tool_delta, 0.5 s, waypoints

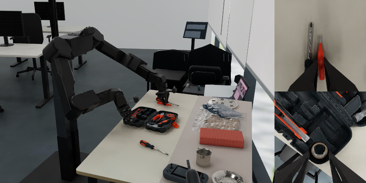R -59 772 1656, 33 94 10, 31 0 -95, 52. L 195 800 1953, 22 97 -13, -50 0 -86, 15. Camera 813, 0 34 94, 100 0 0

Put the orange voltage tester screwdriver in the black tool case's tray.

R506502487500500501498 L507502481500500500487
